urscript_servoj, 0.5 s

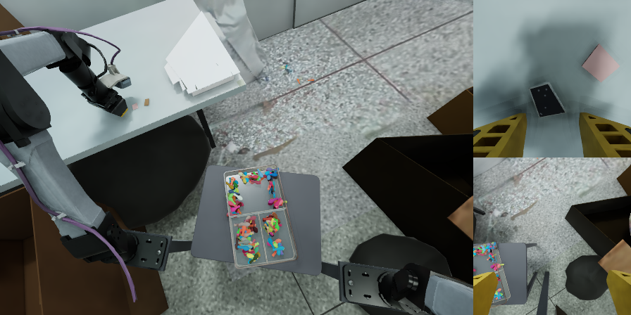R joints -12 77 98 -83 -5 -11, 278 -355 316, 49 -2 -87, 0 -100 2, 93. L joints 24 131 102 -62 0 42, 396 486 19, -1 0 -100, -31 -95 0, 42. Camera 51 0 561, 37 11 -92, 13 -99 -7
servoj([-0.2107, 1.3429, 1.7180, -1.4430, -0.0872, -0.1909]) # right
rq_move(0) # right
servoj([0.4140, 2.2854, 1.7801, -1.0771, -0.0056, 0.7367]) # left
rq_move(139) # left

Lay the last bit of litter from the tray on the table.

servoj([0.4129, 2.2509, 2.0471, -1.3752, -0.0075, 0.7357]) # left
rq_move(0) # left
